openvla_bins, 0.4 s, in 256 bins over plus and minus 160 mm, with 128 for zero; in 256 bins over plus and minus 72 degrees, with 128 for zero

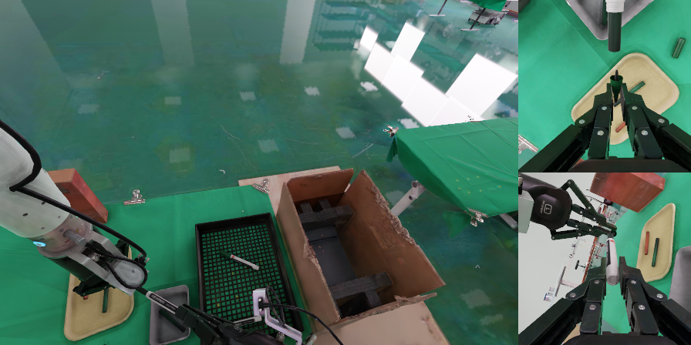R -159 295 487, -91 -30 28, 16 38 91, 13. L -321 250 534, -9 65 76, -41 67 -62, 9. Camera 778, 7 -65 -75

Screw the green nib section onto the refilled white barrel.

124 127 129 128 128 128 0 130 124 123 128 128 128 0
